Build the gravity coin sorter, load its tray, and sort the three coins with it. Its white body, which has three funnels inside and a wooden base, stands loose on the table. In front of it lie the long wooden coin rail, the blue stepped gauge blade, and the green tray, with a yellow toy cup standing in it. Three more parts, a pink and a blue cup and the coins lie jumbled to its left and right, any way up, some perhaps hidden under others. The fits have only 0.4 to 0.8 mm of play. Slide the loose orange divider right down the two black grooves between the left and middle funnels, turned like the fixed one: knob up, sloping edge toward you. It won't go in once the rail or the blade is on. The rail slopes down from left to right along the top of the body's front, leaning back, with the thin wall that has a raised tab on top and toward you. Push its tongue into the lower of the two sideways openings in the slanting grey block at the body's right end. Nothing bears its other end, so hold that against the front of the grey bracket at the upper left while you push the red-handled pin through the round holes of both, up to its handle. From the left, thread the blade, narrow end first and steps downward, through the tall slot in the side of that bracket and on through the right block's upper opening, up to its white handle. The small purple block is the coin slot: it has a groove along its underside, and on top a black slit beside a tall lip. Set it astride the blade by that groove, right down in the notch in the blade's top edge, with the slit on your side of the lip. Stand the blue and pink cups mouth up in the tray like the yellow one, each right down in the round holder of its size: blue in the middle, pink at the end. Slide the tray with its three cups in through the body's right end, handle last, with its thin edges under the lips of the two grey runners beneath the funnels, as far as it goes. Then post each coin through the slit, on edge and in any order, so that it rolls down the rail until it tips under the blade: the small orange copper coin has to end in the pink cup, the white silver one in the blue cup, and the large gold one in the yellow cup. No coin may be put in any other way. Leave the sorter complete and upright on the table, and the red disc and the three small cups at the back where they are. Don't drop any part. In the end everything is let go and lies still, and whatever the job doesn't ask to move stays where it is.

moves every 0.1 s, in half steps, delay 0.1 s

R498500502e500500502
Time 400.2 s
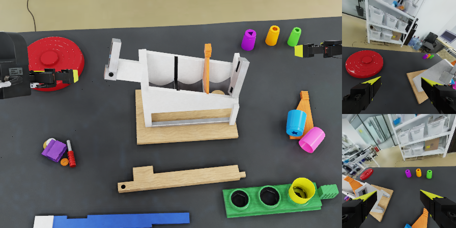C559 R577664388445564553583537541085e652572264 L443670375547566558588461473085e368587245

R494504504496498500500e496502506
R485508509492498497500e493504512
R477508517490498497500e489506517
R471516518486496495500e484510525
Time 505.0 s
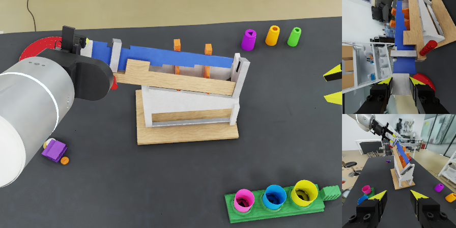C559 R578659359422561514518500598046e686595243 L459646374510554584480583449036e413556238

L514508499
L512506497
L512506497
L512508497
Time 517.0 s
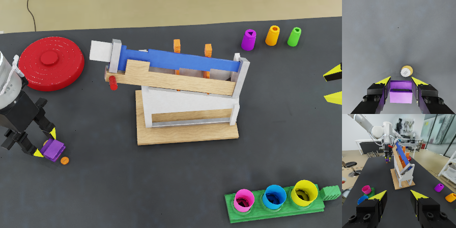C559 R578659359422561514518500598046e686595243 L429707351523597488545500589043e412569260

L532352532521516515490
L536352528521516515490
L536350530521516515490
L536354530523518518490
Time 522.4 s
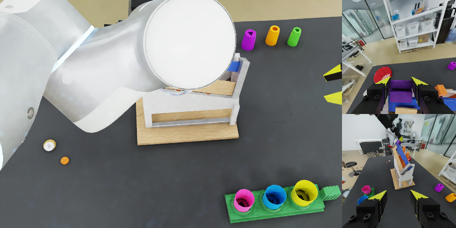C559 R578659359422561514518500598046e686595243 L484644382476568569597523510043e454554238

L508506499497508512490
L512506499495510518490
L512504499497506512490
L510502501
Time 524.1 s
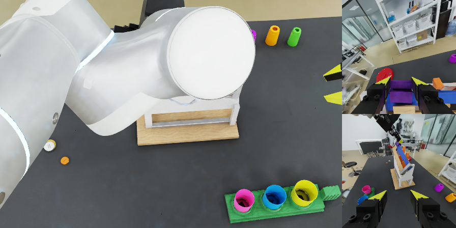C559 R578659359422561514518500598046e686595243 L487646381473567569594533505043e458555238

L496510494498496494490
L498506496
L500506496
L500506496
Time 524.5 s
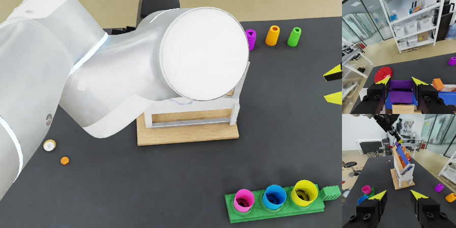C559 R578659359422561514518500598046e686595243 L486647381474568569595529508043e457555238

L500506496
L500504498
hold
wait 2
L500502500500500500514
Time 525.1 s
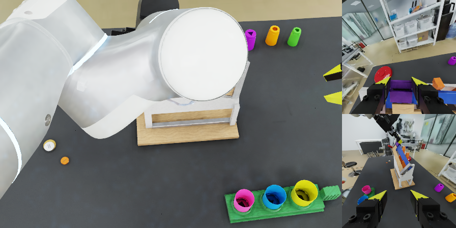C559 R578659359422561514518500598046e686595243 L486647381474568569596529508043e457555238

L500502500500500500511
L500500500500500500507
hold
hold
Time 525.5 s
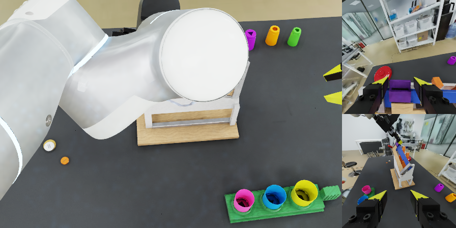C559 R578659359422561514518500598046e686595243 L486647380474568568596528507053e457555237

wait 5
R505514486500496498500 L503482488
R512528475500492498500 L508464476
R523552451498490498500 L504456464500508498500
R532570438498488498500 L497458460500514496500
R539586422496484498500 L461486451499526490500
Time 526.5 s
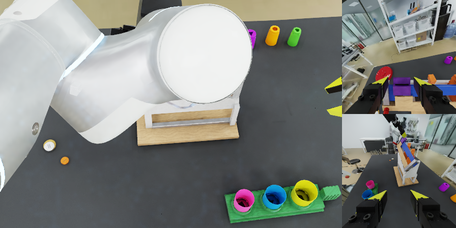C559 R581666353422562510511498599046e687595241 L487642376477568569596529504053e452552233

R542592417496482498500 L435508448499538488500
R541588423496484498500 L404528440495542484500
R539582426496486498500 L396534437491544481500
R530566440496490498500 L409530444491536479500
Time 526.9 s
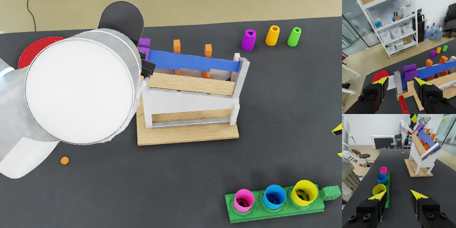C559 R588682338422563499497498600046e689595235 L475642367502569573593525474053e425551230

R525554452496494498500 L429524451493530480500
R519542461498494498500 L449518459495532482500
R516538465496494498500 L454516461497530482500
R514528473498494500500 L458514467497526484500
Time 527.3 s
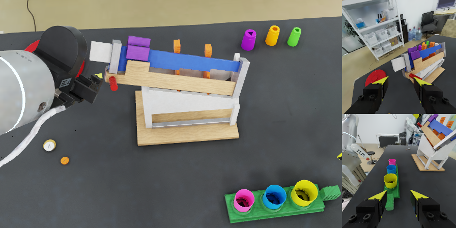C559 R592692329423564494492499600046e690595232 L461646359526570566584517449053e392560228

R511522481 L468516470495524486500
R509518485498498500500 L472512472497524488500
R507516486 L476512472497524488500
R505512490 L474514474497528488500
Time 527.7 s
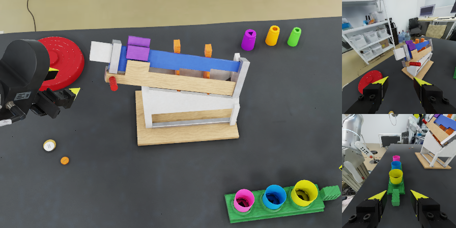C559 R594695325423564492489499599046e690595232 L452650355543569558574510434053e376569224

R505510492498498500500 L471514476497530488500
R502506494 L467514478497530488500
R502504498 L463514480499534488500
L457516485499534488500
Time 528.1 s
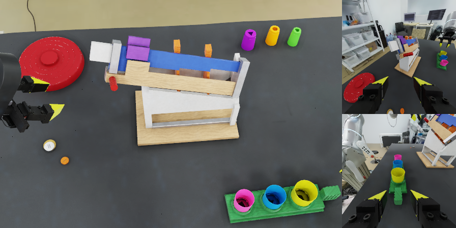C559 R594697324424564490488500599046e690595232 L446655350561566544556503417053e369573219

L447516491499532490500
L450512499501524492500
L456508505500516494500
L476506504500508498500
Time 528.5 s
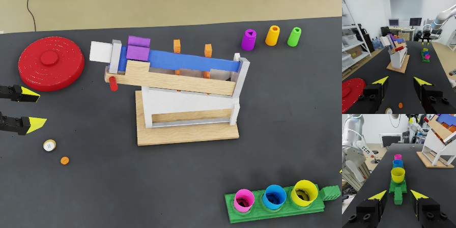C559 R594697324424564490488500599046e690595232 L439659346574561527535500406053e367574217

L486502507
hold
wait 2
R492518499
R482536499
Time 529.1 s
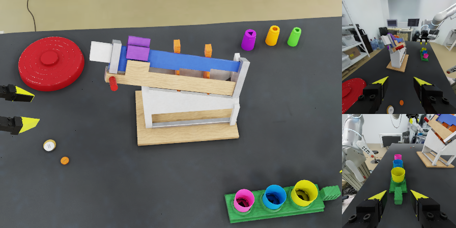C559 R594697324424564491488500599046e690596232 L437659347575561526533499406053e367574217

R476544492
R475538488
R480528493
R486516495
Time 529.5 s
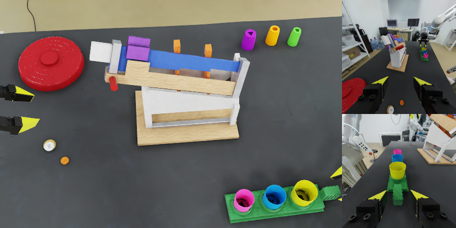C559 R592704324424564491488500599046e691599236 L437659347575561526533499406053e367574217

R488512497
R490512499
R488512497
R490512497
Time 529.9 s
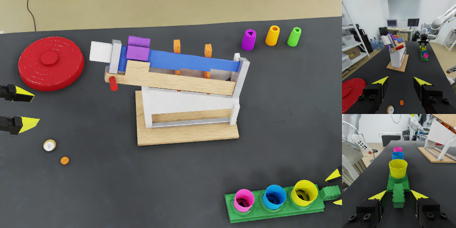C559 R590708323424564491488500599046e691602238 L437659347575561526533499406053e367574217

R490510497
R490510499
R490510499
R492506499
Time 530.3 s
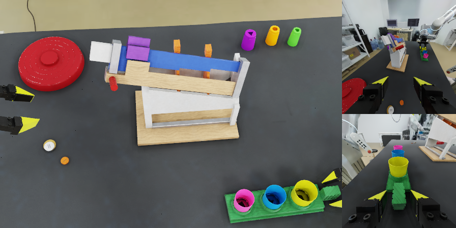C559 R589710323424564491488500599046e692603240 L437659347575561526533499406053e367574217

R494502500500500500463
R498498500502500498463
R498496500502500500477
R498496500500500500489
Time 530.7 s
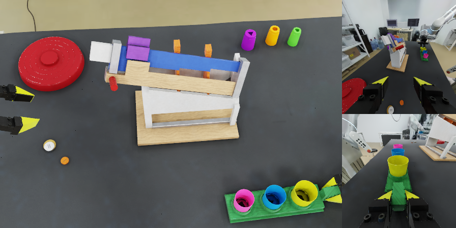C559 R588711323424564491488500599021e692604240 L437659347575561526533499406053e367574217

R498496502500500500489
R498498502500500500489
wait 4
R502478504
R504456506
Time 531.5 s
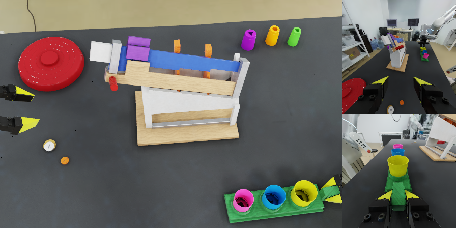C559 R588710323424564490488501599021e692603240 L437659347575561526533499406053e367574217

R513448541502504498490
R522454570504506498490
R535474607504510496490
R542490627502512496490
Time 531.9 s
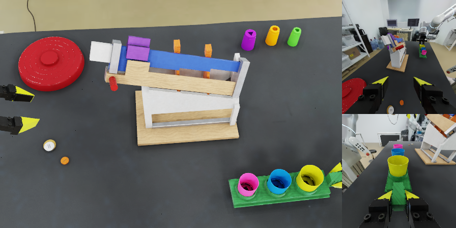C559 R590703328424565491489501599021e691601239 L437659347575561526533499406053e367574217

R545500637502512498490
R545502641500514498490
R545502639500514498490
R541500637502512498490
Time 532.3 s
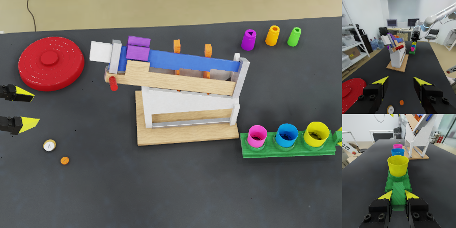C559 R600702356426567499499501600021e689608251 L437659347575561526533499406053e367574217

R533502614502510498490
R526502594502508498490e477520553
R500506554e479510539
R482508529
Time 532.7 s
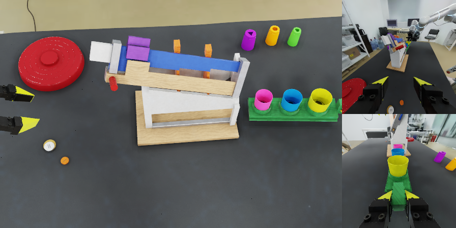C559 R606702376427568504505500600021e686613261 L437659347575561526533499406053e367574217

R467512510
R466512504
R478508499
R488506497
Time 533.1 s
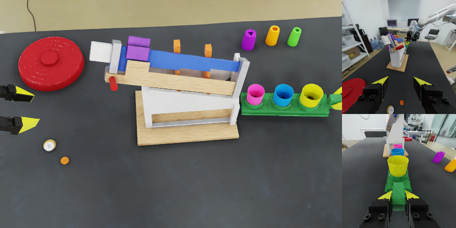C559 R601704379427568504506500600021e684615265 L437659347575561526533499406053e367574217

hold
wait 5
R494500500
R488500499
R482500499
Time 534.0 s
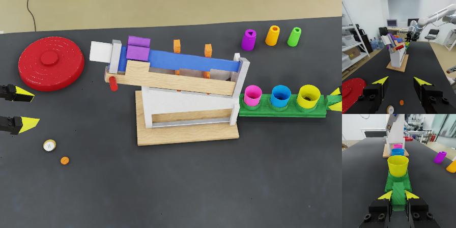C559 R600704379427568504506500600021e684615265 L437659347575561526533499406053e367574217

R482502497
R488506497
R494508498
R498510496
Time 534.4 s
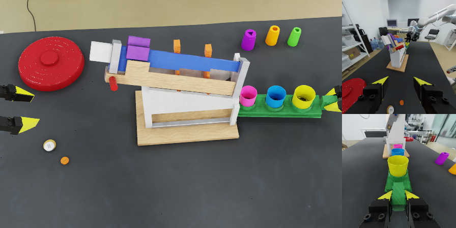C559 R597705379427568504505500600021e683615266 L437659347575561526533499406053e367574217

R498510494
R498508494500496502490
R498508496498494504490
R498508504498494504490
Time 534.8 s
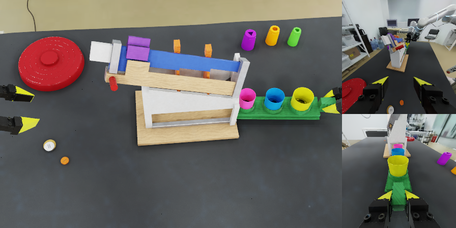C559 R597706378427568504504499600021e683616266 L437659347575561526533499406053e367574217

R497506510500494502490
R495504510500494502490
R495504512500494502490
R493504512500494502490
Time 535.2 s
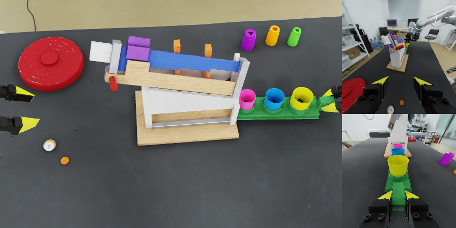C559 R596707380425567500500500600021e682618269 L437659347575561526533499406053e367574217

R493504512500494502490
R493502508
R496500504
hold
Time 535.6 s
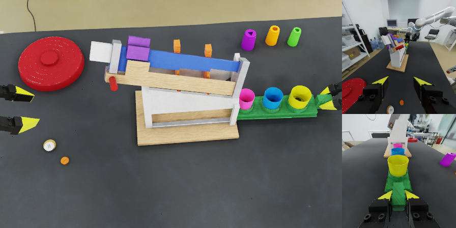C559 R596707381425566498497500600021e681620271 L437659347575561526533499406053e367574217

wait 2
R496500504500496500490
R493500508
R494500506
R492502505500496502490
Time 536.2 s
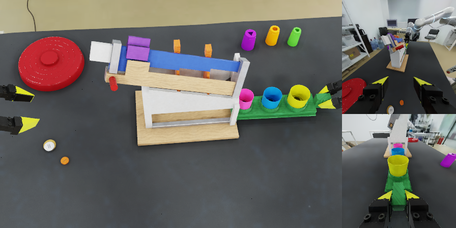C559 R595708382425566496495500600021e680621272 L437659347575561526533499406053e367574217

R493502508
R493502508
R490500503500498500490
R490500503500496502490
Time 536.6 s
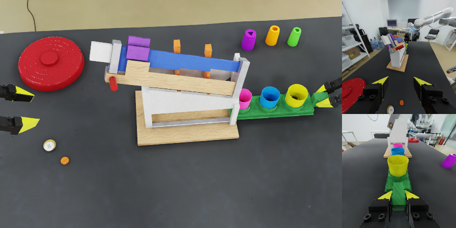C559 R594708383425565495493500600021e680622274 L437659347575561526533499406053e367574217

R492500503
R494502502
R496500500
hold
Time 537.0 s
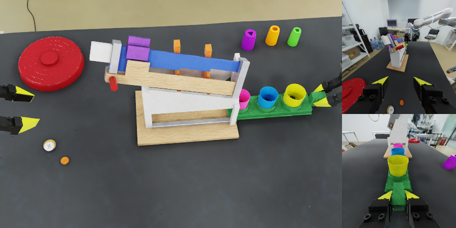C559 R593708384424565494492500600021e679623275 L437659347575561526533499406053e367574217

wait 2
R488498497500500500507
R478500497
R470500496
R470502496
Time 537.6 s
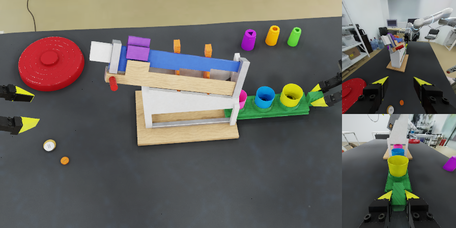C559 R591708384424565494492500600021e678623275 L437659347575561526533499406053e367574217

R470504494
R470504494
R468504494
R466504494
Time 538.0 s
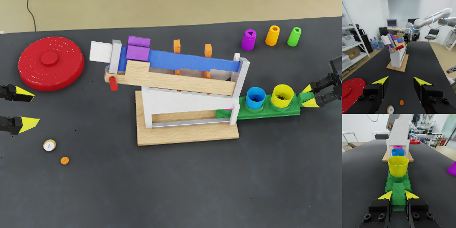C559 R584708383424565494492500600021e677623277 L437659347575561526533499406053e367574217

R460504493
R456504493
R452504493
R452504493
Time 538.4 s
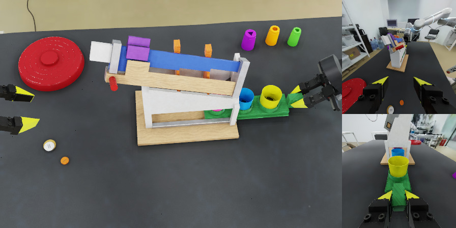C559 R577708383424565494492500600021e675623279 L437659347575561526533499406053e367574217

R450504493
R448504493
R442504492
R438504492
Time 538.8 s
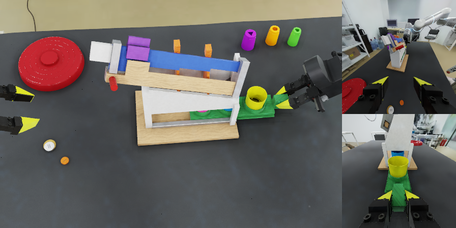C559 R568708382424565494492500600021e672623282 L437659347575561526533499406053e367574217

R437504490
R437504490
R458506491
R464506492
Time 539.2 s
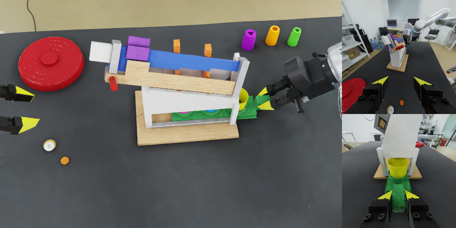C559 R556707381424565494492500600021e668624286 L437659347575561526533499406053e367574217

R466506494
R464506494
R468506494
R476508494
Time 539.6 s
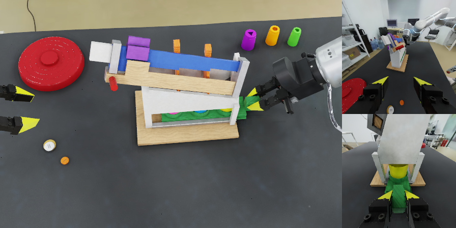C559 R550707381424565494492500600021e665624288 L437659347575561526533499406053e367574217

R480508495
R484508495
R490508495e490492505
R490508495e490492505
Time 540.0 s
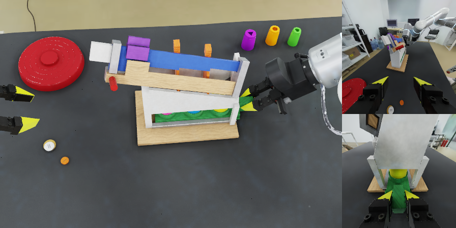C559 R546707380424564494492499600021e664624289 L437659347575561526533499406053e367574217

R492508495
R490508495
R488508495
R490508495
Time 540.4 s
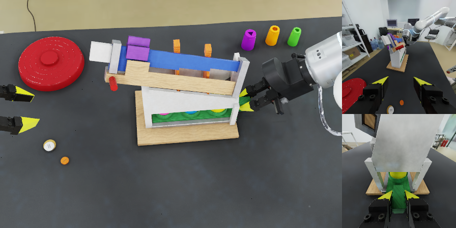C559 R545707380424565494492499600021e662623290 L437659347575561526533499406053e367574217

R494508496
R494506496
R496506496
R496506496
R496506496
R496506496
R496506496
R496506496
R496506496
R496506496
R496506496
R496506496
R496506496500500500518
R496506496500500500518
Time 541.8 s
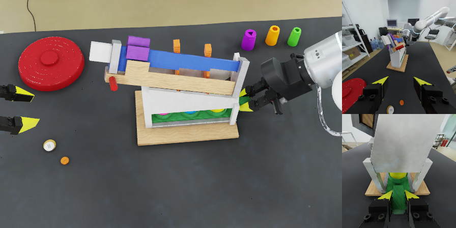C559 R544707380424565494492499600024e662623290 L437659347575561526533499406053e367574217

R498506496498500498511
R502504500
hold
hold
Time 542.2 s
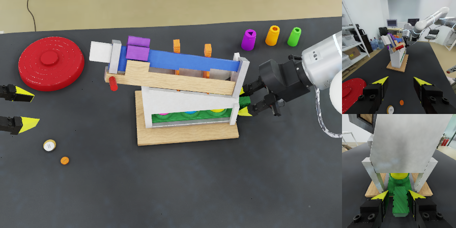C559 R544708380424565494492500600038e661623290 L437659347575561526533499406053e367574217

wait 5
R518488501 L502518500495496510488
R536478502 L502536500491494517488
R560454504 L508560501486492529493
R576440501502504502500 L506582502479488541500
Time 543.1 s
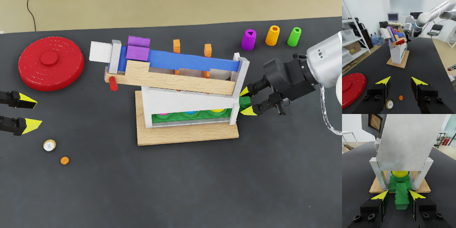C559 R547706379425566493491501600038e664621288 L437664346567570525537498407043e367575220

R581414489502510504500 L510594503477490547500
R578398471502514504500 L508600507477488551500
R573388459502516502500 L507600509475488552500
R571386453502516502500 L509598509475490550500
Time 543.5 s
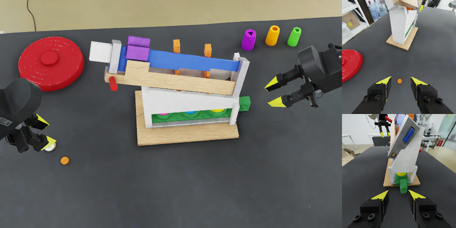C559 R561690376423564498498501600038e673612276 L438684345537592516549495413042e371576232

R566390446504516504500 L507582514481492545500
R562394444504518504500 L507570512483494539500
R550410443502516502500 L507552509488494527500e542512565
R540422446502514500500 L507538509491496519500e531514550
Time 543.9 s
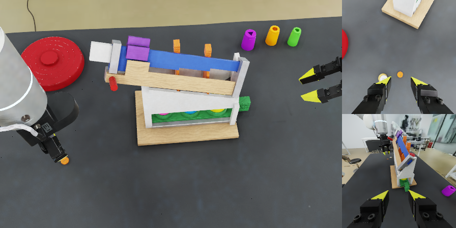C559 R573670366422562507510501600038e681599257 L439700345507600503556498417042e382576248

R527444458502512500500 L506518506495498510500
R520458467502508502500 L503504508
R509480481 L500498504
R507494492
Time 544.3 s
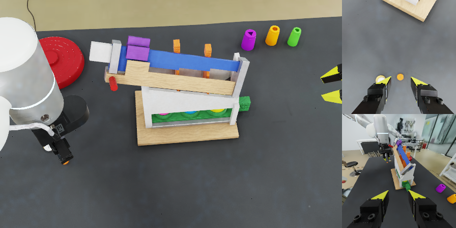C559 R578660359422561513517500599038e684592245 L440704346501600500557499418042e385578253

hold
hold
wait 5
L500518500
L500532500
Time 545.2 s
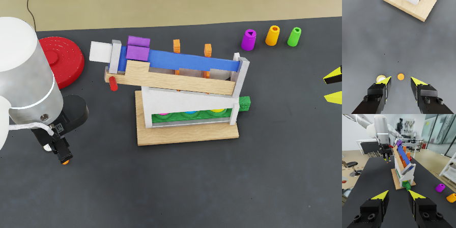C559 R578659358422561513517500599038e684591243 L440704347501600500557500418042e385578254

L500538496
L498536496
L498524498
L498520498
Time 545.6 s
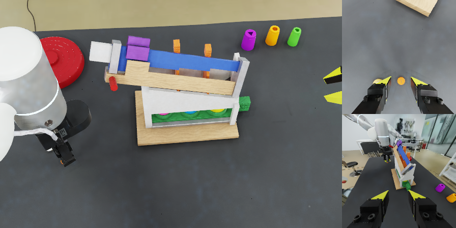C559 R578659358422561513517500599038e684591243 L440709347501600500557500418042e386580256

L498516498
L498516498
L498516498
L498512498
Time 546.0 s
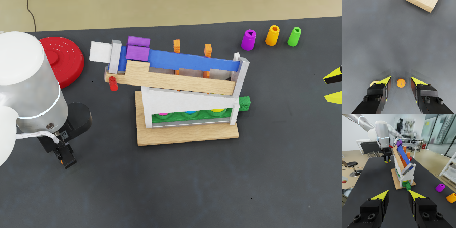C559 R578659358422561513517500599038e684591243 L440712347501600500557500418042e386581258

L498512498
L498514500
L498514498
L496510498
